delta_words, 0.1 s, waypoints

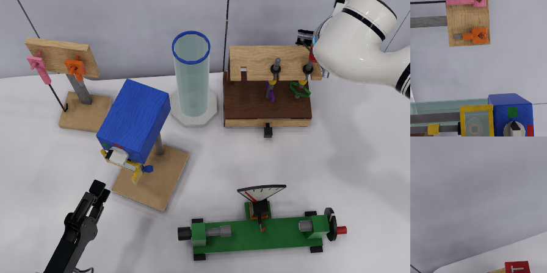R 208 674 476, 12 83 55, 98 -1 -20, 25. L -163 658 187, 37 0 93, 0 -100 0, 29. Camera 914, 0 92 39, 100 0 0

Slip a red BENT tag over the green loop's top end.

R left 4 away 3 tipaway 0 close 13 L right 0 tipaway 0 open 1
